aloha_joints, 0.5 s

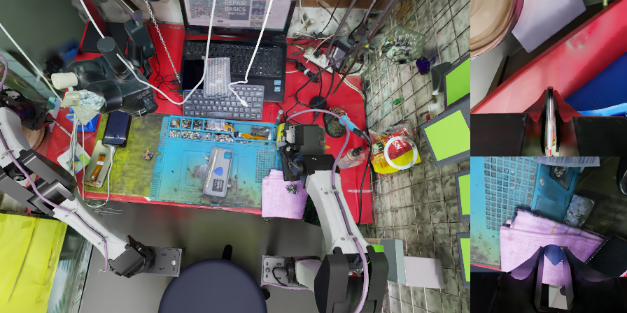R joints 7 86 57 -42 -2 -6, 292 -193 66, 33 7 -94, 23 -97 0, 23. L joints 45 140 127 -49 8 -16, 416 605 54, 42 24 -87, 80 -55 24, 5. Camera 79 -26 885, 29 1 -96, 7 -100 1
[0.793, 2.449, 2.220, -0.850, 0.133, -0.271, 0.06, 0.114, 1.504, 1.000, -0.726, -0.038, -0.109, 0.26]

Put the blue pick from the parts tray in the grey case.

[0.862, 2.405, 2.236, -0.906, 0.212, -0.112, 0.00, 0.411, 1.552, 0.998, -0.631, 0.077, 0.187, 0.13]
